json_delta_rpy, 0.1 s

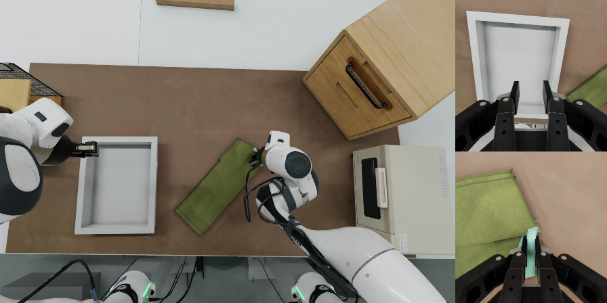R 584 -126 23, 19 15 -97, 61 -80 0, 12. L 540 377 319, 1 -1 -100, 9 -100 1, 32. Camera 478 23 897, 12 -3 -99, 1 -100 3

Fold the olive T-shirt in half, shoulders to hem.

{"right": {"grip": 0.00}}
